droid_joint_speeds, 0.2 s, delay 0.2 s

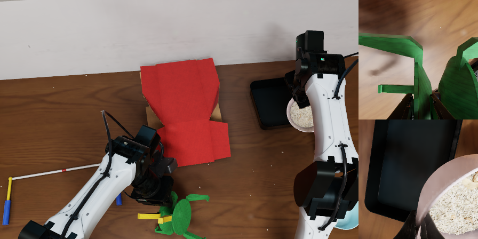R joints -8 129 133 -73 15 66, 499 -375 191, 30 -32 -90, -94 -24 -22, 5. L joints -29 104 78 -70 32 -6, 234 29 118, -31 -42 -85, -26 -83 50, 14. Camera 69 3 896, 47 -3 -88, -8 -100 -1

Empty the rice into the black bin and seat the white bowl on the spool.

[-0.05, 0.14, 0.12, 0.34, 0.10, 0.48, 1.00, 0.00, 0.00, 0.00, 0.00, 0.00, 0.00, 1.00]
